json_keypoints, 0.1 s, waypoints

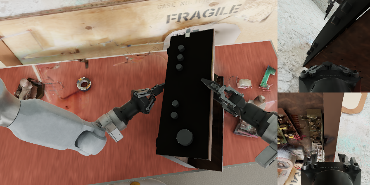R 409 -206 337, 70 63 -35, 7 43 90, 61. L 456 -104 250, 57 -81 13, -58 -51 -64, 0. Camera 157 -4 914, 37 -2 -93, -1 -100 1
{"right": {"points": [325.1, -280.7, 379.1, 406.1, -223.0, 300.6, 411.4, -188.1, 373.9]}, "left": {"points": [386.9, -6.6, 235.0, 449.8, -108.8, 244.0, 461.4, -98.7, 256.8]}}

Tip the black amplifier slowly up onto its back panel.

{"right": {"points": [319.9, -291.2, 375.2, 406.1, -221.5, 328.1, 407.3, -213.5, 346.4]}, "left": {"points": [382.5, -19.7, 243.4, 443.7, -122.8, 254.1, 455.3, -112.6, 266.8]}}
